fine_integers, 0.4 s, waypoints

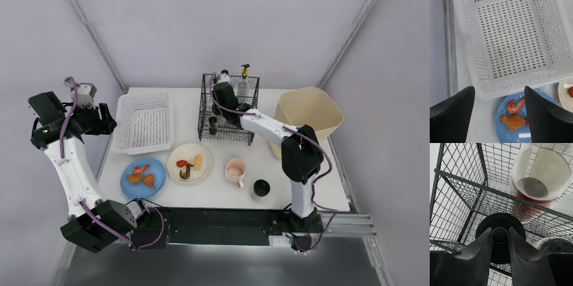R 481 12 180, 86 24 -44, 27 -96 1, 17. L 285 412 290, 83 -6 -56, -7 -100 0, 56. Camera -123 10 837, 51 2 -86, 2 -100 -1
48074,1184,17995,-25328,-3526,-15735,1676,28526,41219,29045,27421,-945,14595,5597

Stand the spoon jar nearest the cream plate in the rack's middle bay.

48096,1199,17743,-25374,-3547,-15694,0,28529,41232,29022,27424,-936,14574,5582
